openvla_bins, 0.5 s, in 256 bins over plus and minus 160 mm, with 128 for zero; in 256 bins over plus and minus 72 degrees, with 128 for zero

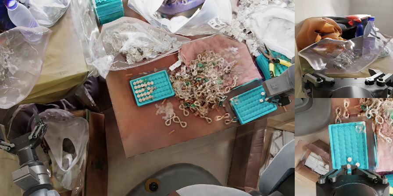R 395 4 1107, 0 24 97, -31 -92 22, 9. L -384 51 980, -42 -77 48, 90 -41 12, 103. Camera 1117, 0 -24 -97

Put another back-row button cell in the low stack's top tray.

127 129 132 128 128 128 54 128 128 128 128 128 128 255
